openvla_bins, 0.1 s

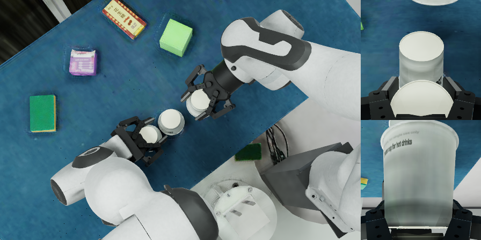R 32 -33 1336, -65 57 51, 61 79 -10, 50. L -65 28 1430, 65 -42 63, 60 79 -10, 50. Camera 1482, 0 -12 -99

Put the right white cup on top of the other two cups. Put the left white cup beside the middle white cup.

122 131 128 128 128 128 150 128 128 128 128 128 128 254
